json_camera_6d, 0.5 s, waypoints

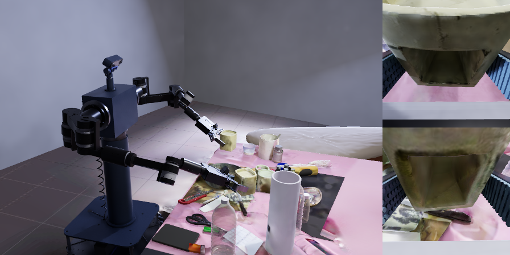R 219 249 1521, 84 35 42, 32 32 -89, 73. L 205 87 2048, 76 63 -18, -46 31 -84, 77. Base. Camera 880, 0 -94 -34
{"right": {"position": [0.219, 0.249, 1.521], "rotation": [0.445, -0.882, -0.156, 0.316, 0.318, -0.894], "gripper": 0.073}, "left": {"position": [0.205, 0.087, 2.048], "rotation": [0.470, -0.713, -0.520, -0.456, 0.308, -0.835], "gripper": 0.077}, "base": [0.000, 0.000, 0.000]}

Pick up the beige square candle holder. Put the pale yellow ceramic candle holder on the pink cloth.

{"right": {"position": [0.214, 0.243, 1.524], "rotation": [0.437, -0.890, -0.130, 0.377, 0.312, -0.872], "gripper": 0.062}, "left": {"position": [0.202, 0.085, 2.050], "rotation": [0.480, -0.716, -0.507, -0.431, 0.311, -0.847], "gripper": 0.066}, "base": [0.000, 0.000, 0.001]}
